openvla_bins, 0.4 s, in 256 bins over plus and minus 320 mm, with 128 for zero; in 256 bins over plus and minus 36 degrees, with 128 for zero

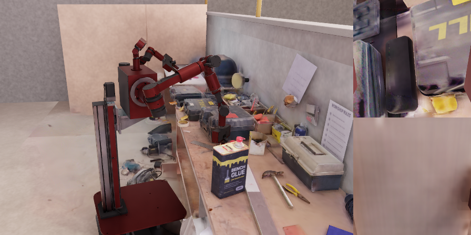R 286 204 2028, 0 94 34, -61 27 -74, 56. L 6 -396 2598, 73 49 47, 1 68 -73, 52. Base. Head -20 38. Camera 901, 0 -94 -34

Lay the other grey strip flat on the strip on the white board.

127 121 124 128 128 127 123 128 128 128 128 128 128 141 128 128 128 128 128
